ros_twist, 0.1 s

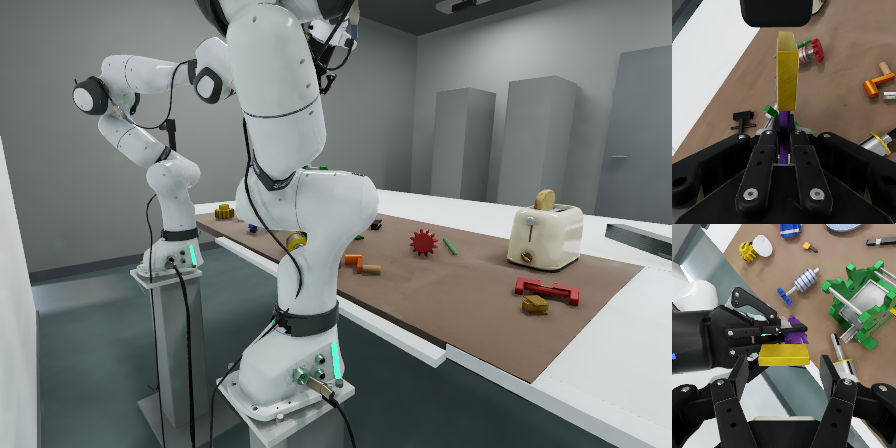R 258 -20 480, -2 62 -78, 66 -58 -48, 67. L 267 30 393, 64 -40 -66, -75 -52 -41, 9. Camera -346 -914 327, 62 75 -22, 77 -64 0

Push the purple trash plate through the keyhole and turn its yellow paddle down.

right_twist: {linear: {x: 0.002, y: 0.027, z: -0.036}, angular: {x: 0.04, y: 0.00, z: -0.03}}
right_gripper: {position: 0.067}
left_twist: {linear: {x: 0.000, y: 0.000, z: 0.000}, angular: {x: 0.00, y: 0.00, z: 0.00}}
left_gripper: {position: 0.000}
